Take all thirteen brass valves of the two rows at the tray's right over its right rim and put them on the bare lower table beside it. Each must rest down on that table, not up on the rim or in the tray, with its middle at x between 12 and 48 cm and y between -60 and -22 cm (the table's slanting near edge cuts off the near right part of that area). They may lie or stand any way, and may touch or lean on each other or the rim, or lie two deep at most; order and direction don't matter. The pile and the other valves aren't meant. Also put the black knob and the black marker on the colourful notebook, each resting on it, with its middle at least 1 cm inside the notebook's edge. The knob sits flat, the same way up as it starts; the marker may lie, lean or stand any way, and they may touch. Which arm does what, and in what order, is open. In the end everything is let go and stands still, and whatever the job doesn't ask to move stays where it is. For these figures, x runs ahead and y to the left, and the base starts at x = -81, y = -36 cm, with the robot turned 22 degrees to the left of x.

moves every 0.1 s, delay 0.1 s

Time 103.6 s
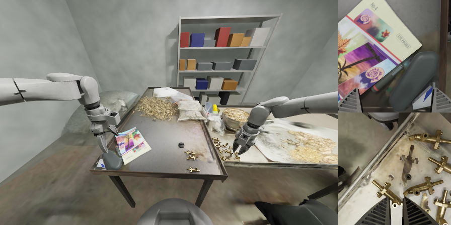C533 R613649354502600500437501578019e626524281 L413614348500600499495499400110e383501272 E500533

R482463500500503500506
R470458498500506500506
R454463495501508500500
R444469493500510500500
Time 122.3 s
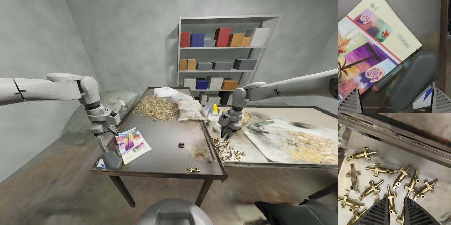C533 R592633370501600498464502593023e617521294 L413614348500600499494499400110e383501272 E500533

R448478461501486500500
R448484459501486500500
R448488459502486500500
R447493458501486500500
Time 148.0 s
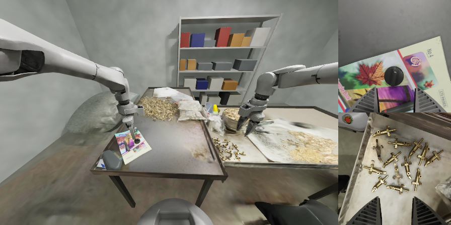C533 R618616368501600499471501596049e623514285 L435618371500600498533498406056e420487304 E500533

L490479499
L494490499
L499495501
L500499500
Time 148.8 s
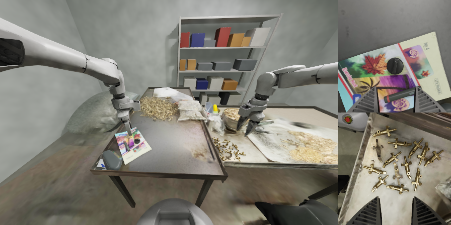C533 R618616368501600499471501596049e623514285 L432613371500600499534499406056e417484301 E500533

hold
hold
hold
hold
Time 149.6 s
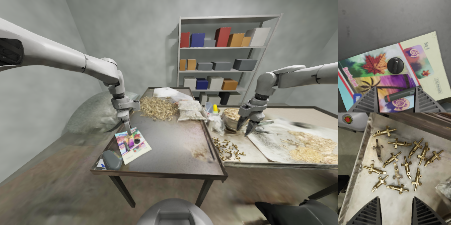C533 R618616368501600499471501596049e623514285 L432613371500600499534499406056e417483300 E500533

done
